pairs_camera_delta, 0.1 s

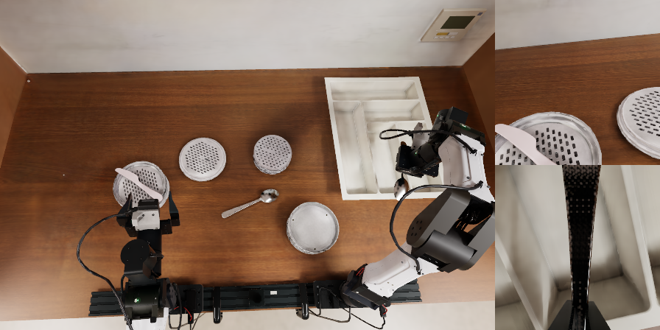R 445 13 883, -1 29 96, 96 26 -7, 7. L -245 82 780, -14 -84 53, 98 -5 18, 93. Camera 931, 2 -36 -93

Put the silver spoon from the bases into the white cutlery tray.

R: position x=+45 y=-36 z=+14 rotation rx=+3.1 ry=-4.1 rz=-10.6 grip=-7 | L: position x=+0 y=+0 z=+0
